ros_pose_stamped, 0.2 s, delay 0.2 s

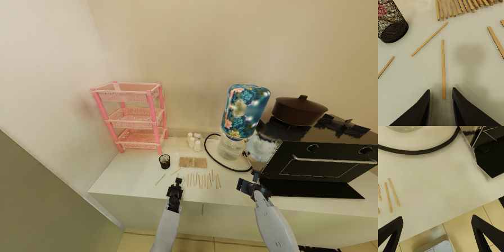R 481 -312 189, 55 -25 -79, -45 -89 -3, 89. L 570 148 15, 83 6 -56, -11 -96 -26, 30. Base. Camera 154 59 853, 83 -1 -56, 0 -100 2
right_pose: {position: {x: 0.4807, y: -0.3121, z: 0.1888}, orientation: {x: 0.920, y: -0.222, z: 0.316, w: 0.062}}
right_gripper: {position: 0.0890}
left_pose: {position: {x: 0.5702, y: 0.1481, z: 0.0153}, orientation: {x: -0.875, y: 0.111, z: -0.462, w: 0.091}}
left_gripper: {position: 0.0300}
base: {forward: 0.0000, left: 0.0000, turn_left: 0.000}

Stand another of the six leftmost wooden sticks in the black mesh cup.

right_pose: {position: {x: 0.4806, y: -0.3123, z: 0.1887}, orientation: {x: 0.920, y: -0.223, z: 0.316, w: 0.062}}
left_pose: {position: {x: 0.5744, y: 0.1497, z: 0.0151}, orientation: {x: -0.869, y: 0.116, z: -0.472, w: 0.094}}
left_gripper: {position: 0.0281}
